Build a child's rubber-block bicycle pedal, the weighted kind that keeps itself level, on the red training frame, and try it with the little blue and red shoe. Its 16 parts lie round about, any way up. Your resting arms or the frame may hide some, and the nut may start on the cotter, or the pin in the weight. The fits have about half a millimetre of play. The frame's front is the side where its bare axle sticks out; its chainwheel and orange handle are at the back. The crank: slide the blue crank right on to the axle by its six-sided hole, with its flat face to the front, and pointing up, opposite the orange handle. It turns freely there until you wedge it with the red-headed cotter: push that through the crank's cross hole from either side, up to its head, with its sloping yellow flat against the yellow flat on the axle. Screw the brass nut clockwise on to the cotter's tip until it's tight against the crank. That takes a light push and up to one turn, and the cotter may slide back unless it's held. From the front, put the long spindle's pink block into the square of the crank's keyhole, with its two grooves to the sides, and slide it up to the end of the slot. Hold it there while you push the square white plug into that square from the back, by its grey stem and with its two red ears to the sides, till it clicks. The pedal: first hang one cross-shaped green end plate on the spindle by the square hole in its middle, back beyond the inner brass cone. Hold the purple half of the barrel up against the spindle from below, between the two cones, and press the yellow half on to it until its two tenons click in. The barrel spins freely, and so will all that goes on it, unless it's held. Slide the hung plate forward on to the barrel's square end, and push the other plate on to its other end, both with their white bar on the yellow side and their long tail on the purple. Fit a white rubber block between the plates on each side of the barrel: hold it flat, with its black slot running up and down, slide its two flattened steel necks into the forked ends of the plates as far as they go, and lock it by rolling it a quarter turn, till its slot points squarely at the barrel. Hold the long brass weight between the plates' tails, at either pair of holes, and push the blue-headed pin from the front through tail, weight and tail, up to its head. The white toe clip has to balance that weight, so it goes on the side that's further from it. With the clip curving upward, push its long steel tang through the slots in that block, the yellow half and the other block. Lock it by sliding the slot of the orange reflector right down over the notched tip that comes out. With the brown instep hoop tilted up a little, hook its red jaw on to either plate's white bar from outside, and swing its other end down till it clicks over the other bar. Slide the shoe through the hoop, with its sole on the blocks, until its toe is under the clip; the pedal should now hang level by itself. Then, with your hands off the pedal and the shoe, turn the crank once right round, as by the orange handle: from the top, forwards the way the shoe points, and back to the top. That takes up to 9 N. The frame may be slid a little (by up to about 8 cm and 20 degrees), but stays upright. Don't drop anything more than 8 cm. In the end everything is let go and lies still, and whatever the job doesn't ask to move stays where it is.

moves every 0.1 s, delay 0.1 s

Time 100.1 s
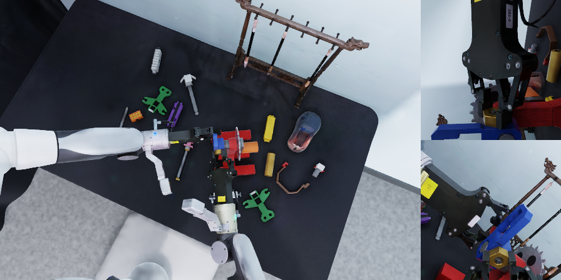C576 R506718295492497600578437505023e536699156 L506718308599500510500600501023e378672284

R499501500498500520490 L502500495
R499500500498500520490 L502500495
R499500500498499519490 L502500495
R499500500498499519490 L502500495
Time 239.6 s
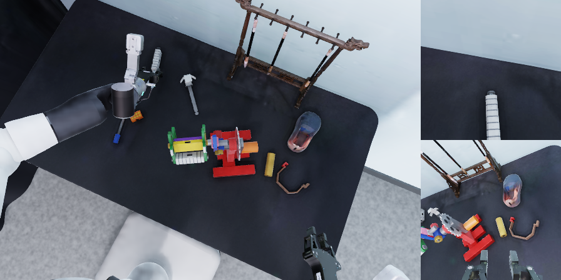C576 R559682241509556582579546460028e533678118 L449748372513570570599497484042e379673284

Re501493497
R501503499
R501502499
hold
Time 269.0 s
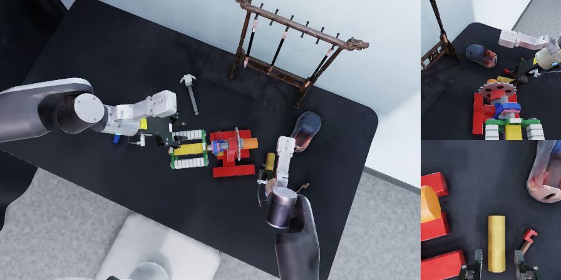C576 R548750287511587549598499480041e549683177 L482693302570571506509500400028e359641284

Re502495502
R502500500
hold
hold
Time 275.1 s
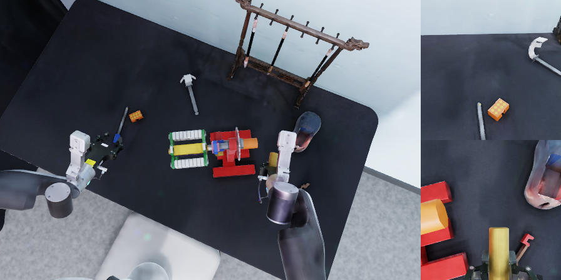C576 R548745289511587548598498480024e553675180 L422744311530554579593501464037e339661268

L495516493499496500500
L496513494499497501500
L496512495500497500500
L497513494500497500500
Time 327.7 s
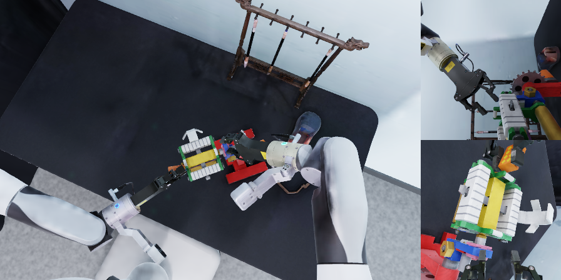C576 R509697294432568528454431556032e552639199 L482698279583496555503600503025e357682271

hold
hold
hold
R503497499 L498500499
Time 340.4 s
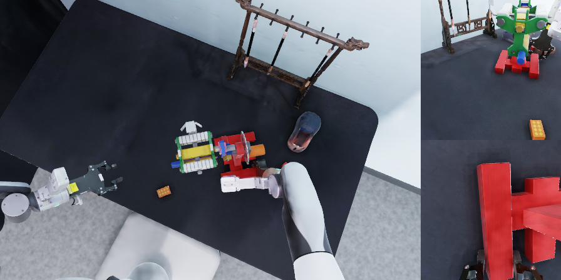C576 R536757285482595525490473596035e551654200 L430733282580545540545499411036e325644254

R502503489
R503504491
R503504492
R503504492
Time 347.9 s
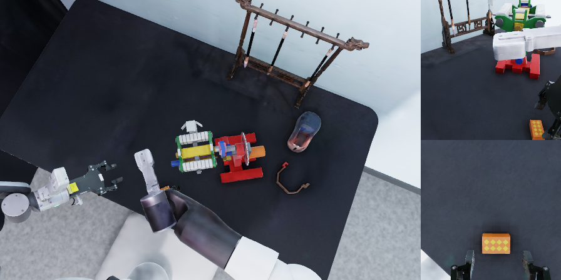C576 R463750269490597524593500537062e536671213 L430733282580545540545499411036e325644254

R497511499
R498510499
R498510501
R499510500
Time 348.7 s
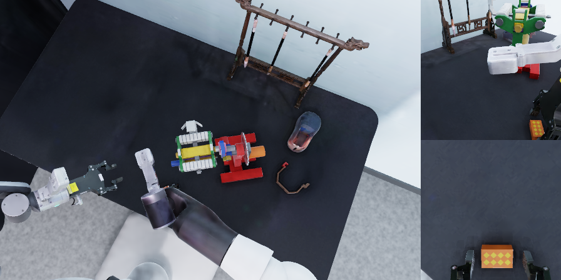C576 R462756270491597524593500537062e534674213 L430733282580545540545499411036e325644254

R499506499
R499503498
R499502499
R500502499
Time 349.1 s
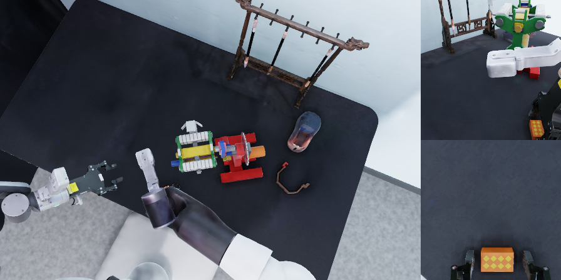C576 R462757271490597524593500537062e533674214 L430733282580545540545499411036e325644254

R500502499
hold
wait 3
R500500500501500500460
R500500500501500500460
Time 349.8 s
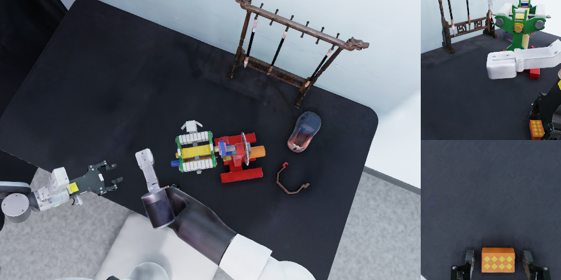C576 R462758271490597524593500537057e533675214 L430733282580545540545499411036e325644254

R499500498500500500460
R499500499500500500461
R499500500500500500461
R500500500500500500461
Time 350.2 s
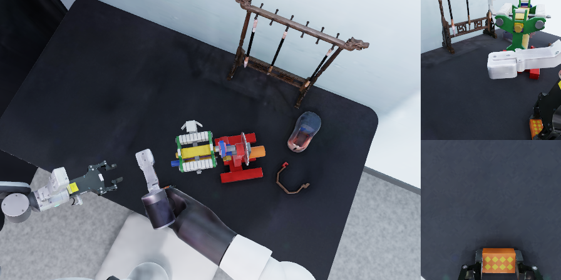C576 R462758270491597524593500537040e533675213 L430733282580545540545499411036e325644254

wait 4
R500493500
R500487500501500501490
R502480502506501503490
R504478502510503504490
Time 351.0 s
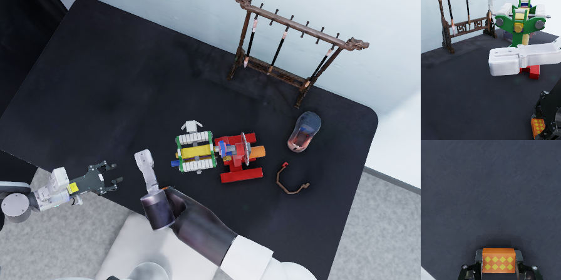C576 R461755270489596526593501537040e535674212 L430733282580545540545499411036e325644254

R507476500515504507490
R507475498519505509490
R512478493523508511490
R515479490525509513490
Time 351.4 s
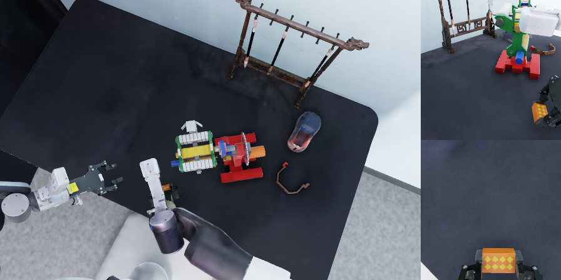C576 R464744272482585550595502531039e544674200 L430733282580545540545499411036e325644254

R521481484525510514490
R524478484525511513490
R528477481525511512490
R530474482526511512490e507501444
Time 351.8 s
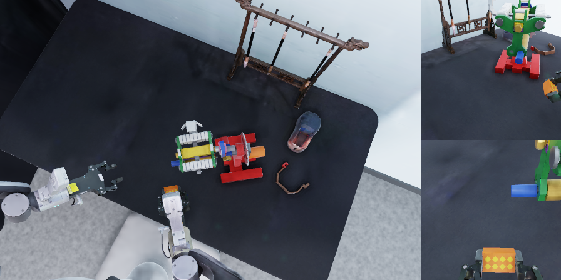C576 R472732269479553582598510519039e553676177 L430733282580545540545499411036e325644254

R534472484525511510490
R535470486525510508490
R535466494526509504490
R532464500526507500490
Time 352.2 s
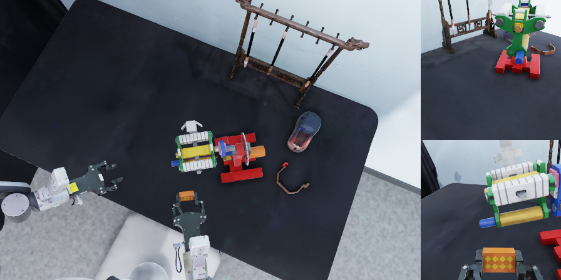C576 R485717264487512598598518511039e554676161 L430733282580545540545499411036e325644254

R523462511524504495490
R517464520521502492490
R507469525516499490490
R502475527512498489490
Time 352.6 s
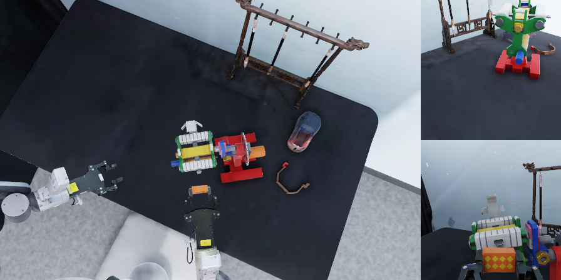C576 R493702268491482598599507511039e554677161 L430733282580545540545499411036e325644254

R498484523508498491490e497506511
R496492519504499494490e497507509
R498501511501500497490
R499504507
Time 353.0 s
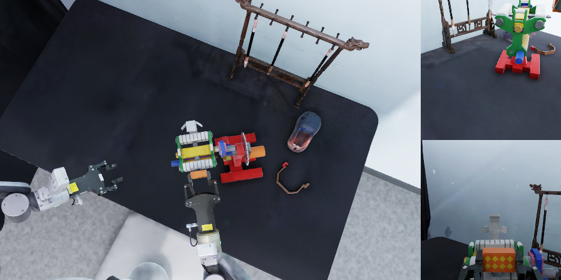C576 R492697276486474596599495513039e553679165 L430733282580545540545499411036e325644254

R501504505
R500503504
R500502502
hold
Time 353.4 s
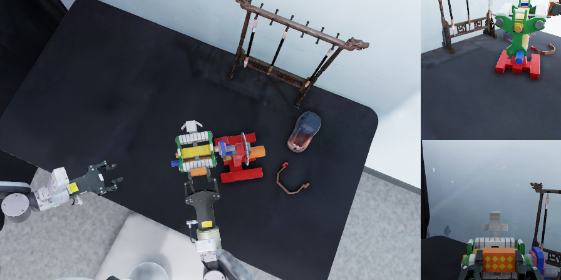C576 R492699278486474596599495513039e552680166 L430733282580545540545499411036e325644254

hold
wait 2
R500501501
R500503500499499499490
R500504500
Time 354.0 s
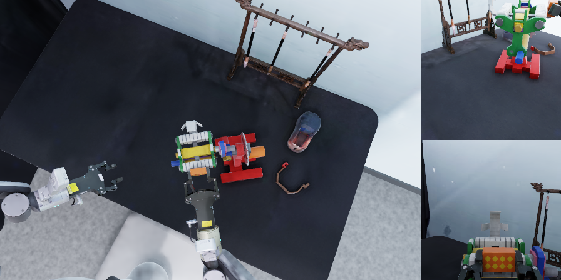C576 R492700278486474596599495513039e552680167 L430733282580545540545499411036e325644254

R501504500
R501504500
R500504500
R500504500
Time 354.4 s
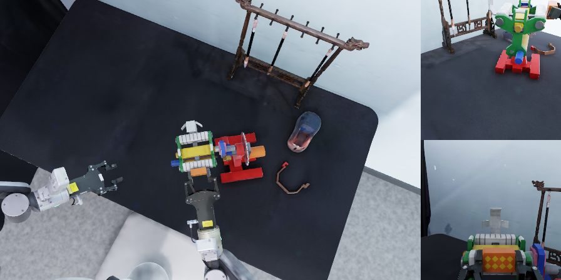C576 R492701278485475596599494514039e552680166 L430733282580545540545499411036e325644254

R500504500
R500504500
R500504500
R500503500
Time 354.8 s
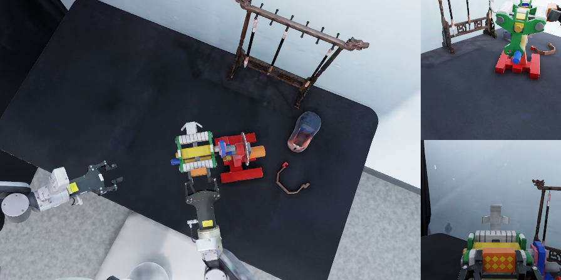C576 R492702278485475596599494514039e552681167 L430733282580545540545499411036e325644254

R500502499
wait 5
R501499500
R500498500
R500497499
R500496499
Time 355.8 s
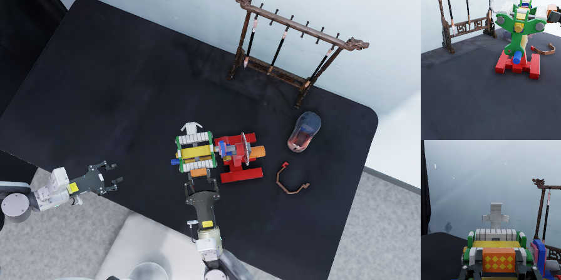C576 R492702278485475596599494514039e552681167 L430733282580545540545499411036e325644254

R500497500
R500498501
hold
hold
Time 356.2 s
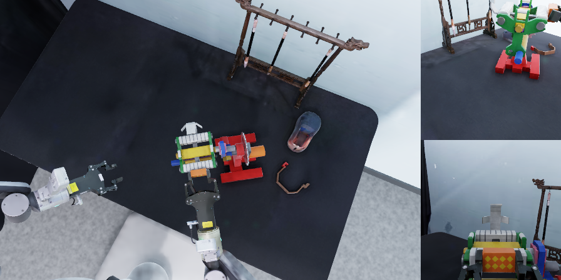C576 R492702278485475596599494514039e552680166 L430733282580545540545499411036e325644254

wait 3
R500498499504499501490
R501496498506499501490
R501501499503500500490
hold
hold
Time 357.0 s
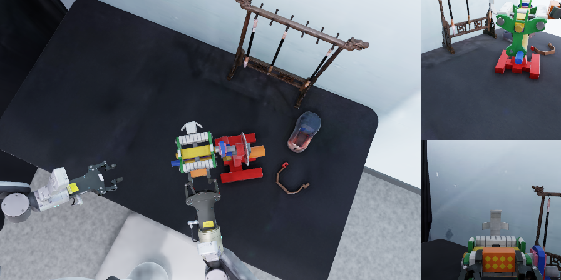C576 R492701277484470594599494515039e551681167 L430733282580545540545499411036e325644254

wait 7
R501501500
R501502500
R500503500
R499503500
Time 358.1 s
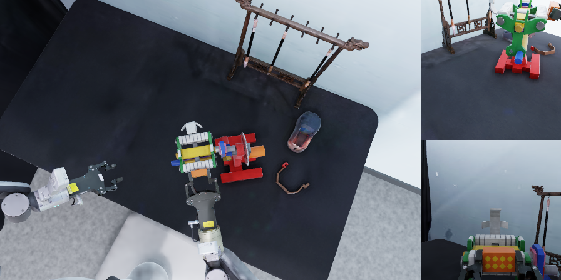C576 R492701277484470594599494514039e551682167 L430733282580545540545499411036e325644254

R500504500
R500504500
R500504500
R500504500
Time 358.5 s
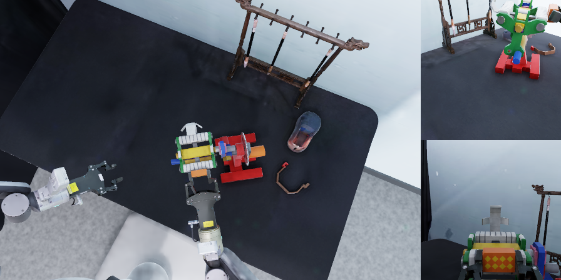C576 R492702277484470594599494515039e551682167 L430733282580545540545499411036e325644254

R501503500
R501502500
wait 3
R500500500
R500498500
R500497499
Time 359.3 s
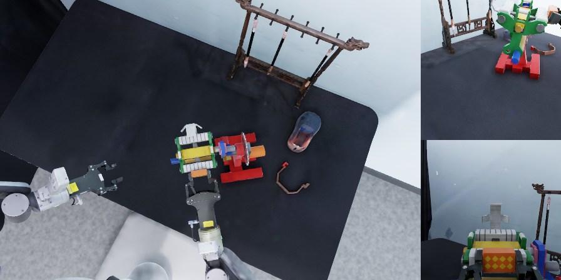C576 R492703277484470594599494515039e551683167 L430733282580545540545499411036e325644254

R500495499
R500497500
R500498500
hold
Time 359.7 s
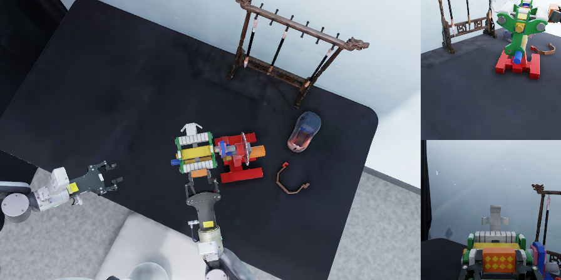C576 R492702277484470594599494514039e551682167 L430733282580545540545499411036e325644254

hold
hold
R500498499504499501490
R501498499507497502490
R500502500504498501490
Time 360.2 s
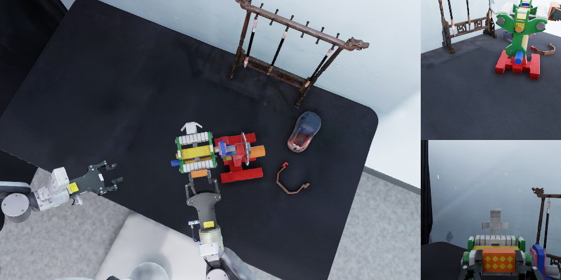C576 R492701277483466593599494516039e551682167 L430733282580545540545499411036e325644254

R499502501
hold
hold
hold
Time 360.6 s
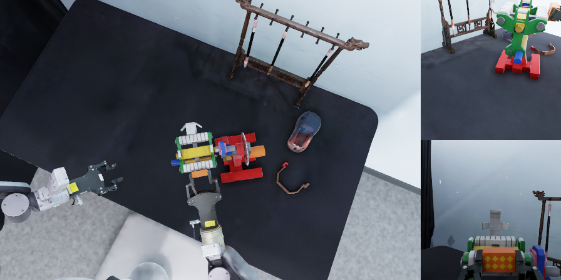C576 R493702277483464592598495516039e550683168 L430733282580545540545499411036e325644254

R498500500
R498500500
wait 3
R500501500
R501502500
R501504500
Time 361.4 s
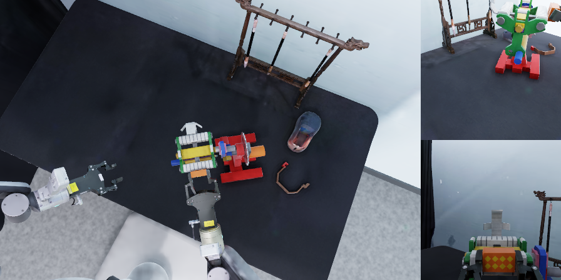C576 R492702277482464592598494517039e550684168 L430733282580545540545499411036e325644254

R501504500
R500504500
R500504501
R500505501
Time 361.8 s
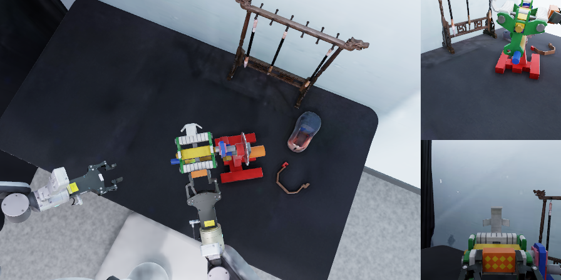C576 R492703277482464592598494517039e550684168 L430733282580545540545499411036e325644254

R500504500
R500503500
R501501500
R500501500
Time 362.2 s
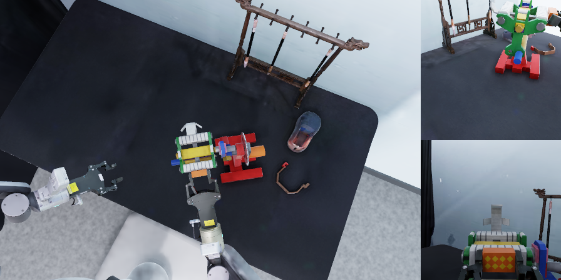C576 R492704277483464592598494517039e549685169 L430733282580545540545499411036e325644254

R500501499
R500503500499500500490
R500505501498501500490
R500506501497501499490
R500506501
R500504500
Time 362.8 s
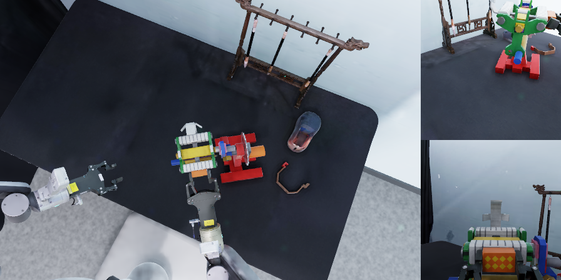C576 R492706278483467593599494516039e549685169 L430733282580545540545499411036e325644254

R500504500
R500502500
hold
hold
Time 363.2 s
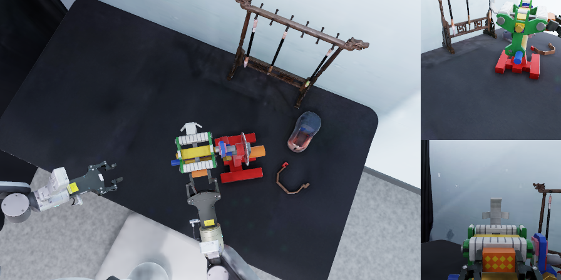C576 R492707278483467593599494516039e549685169 L430733282580545540545499411036e325644254

hold
R500501500500500500514
R500501500500500500511
R500501500500500500509
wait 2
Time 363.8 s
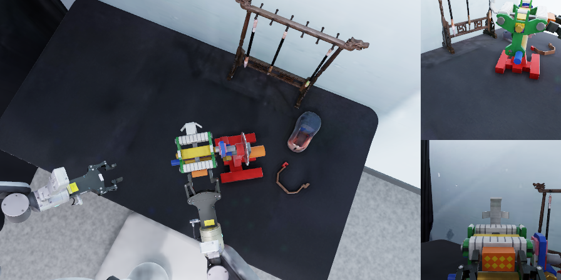C576 R492707278483467593599494516049e549685169 L430733282580545540545499411036e325644254

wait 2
R501502494
R502504489
R507508486497498497500
R509510485495496493500
R516513486492494488500
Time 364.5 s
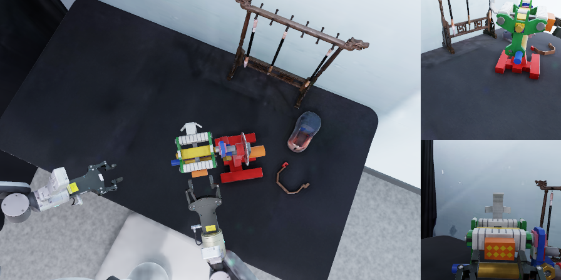C576 R493710273480470593598492518049e551683166 L430733282580545540545499411036e325644254

R520515487489492485500
R527516491487491480500
R531516493485489477500
R536514496484488476500
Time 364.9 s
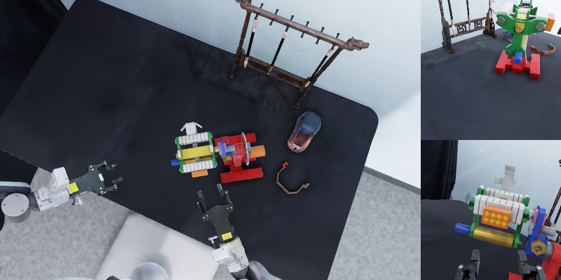C576 R500718268462494592590474535049e556670158 L430733282580545540545499411036e325644254

R538512498484488475500
R540510499484488475480
R541510500484489476480
R544509503485489476486
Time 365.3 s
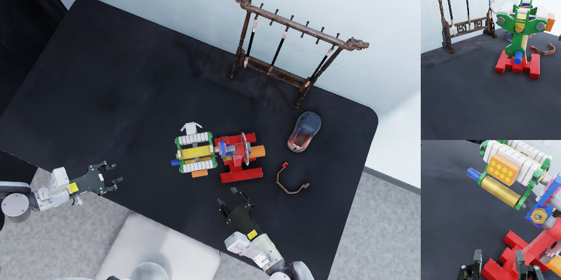C576 R513727265449533580568459560038e559657151 L430733282580545540545499411036e325644254

R543510504484488476500
R545510506484488476500
R543511507484488476500
R543512508483488477500e502502533
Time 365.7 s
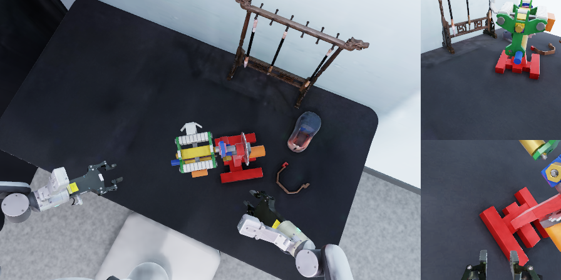C576 R530735264454569557541459582029e560653156 L430733282580545540545499411036e325644254

R543513509483488477500e501504540
R543516510483488478500
R543518510482487478500
R540518511483488479500
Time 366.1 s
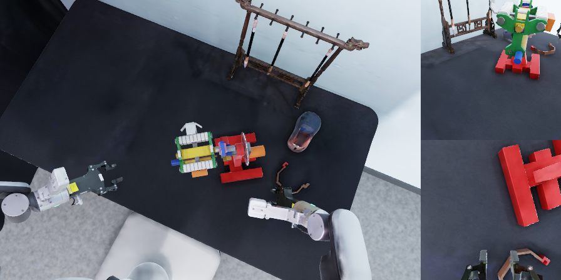C576 R549743265474592528513475596029e560654172 L430733282580545540545499411036e325644254

R536517511484489481500
R531516510487490484500
R527514510489492486500
R514508505494496493500
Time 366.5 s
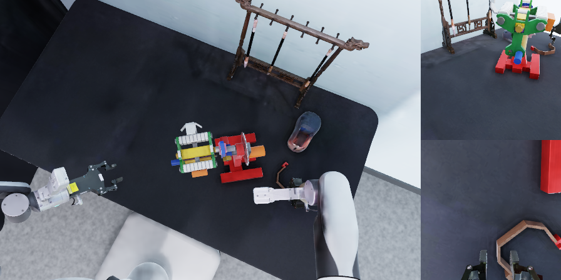C576 R564750267496600504494496600029e555655191 L430733282580545540545499411036e325644254

R503502503498499498500
hold
hold
hold
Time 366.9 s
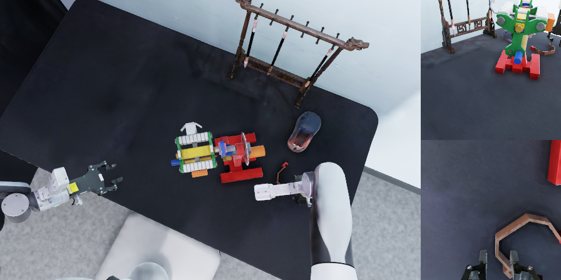C576 R566751268500600500491500600029e553655196 L430733282580545540545499411036e325644254

hold
R499506500
R499512500
R499514499
R500511499
R500507500
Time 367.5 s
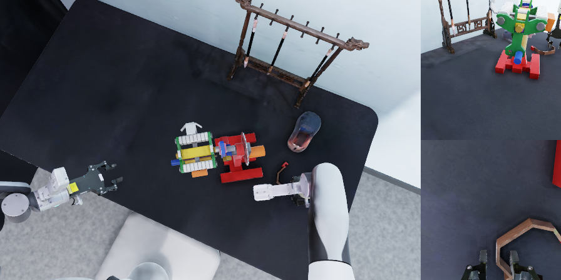C576 R566755268500600500492500600029e552657197 L430733282580545540545499411036e325644254

R500506501
R500507501e498497505
R500508500e498497505
R501506501
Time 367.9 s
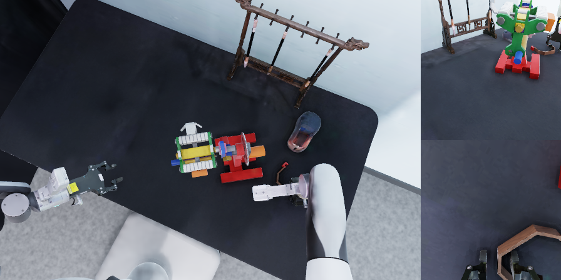C576 R565759268500600500492500600029e552658198 L430733282580545540545499411036e325644254

R501502502
hold
hold
hold
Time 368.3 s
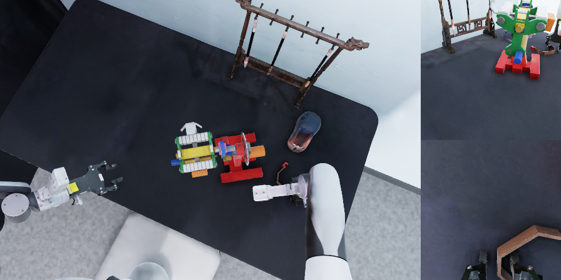C576 R566759268501600500492500600029e551657199 L430733282580545540545499411036e325644254

hold
R499500500500499500471
R499500500500500500471
R500500501500500500482
hold
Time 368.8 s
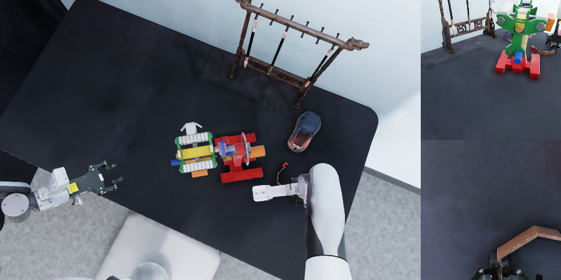C576 R566760268500600500492500600003e551657199 L430733282580545540545499411036e325644254

hold
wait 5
R499493500 L515499498502500498500
R499486500 L529498496502501495500
R497475503502503503497 L546495493502501492500
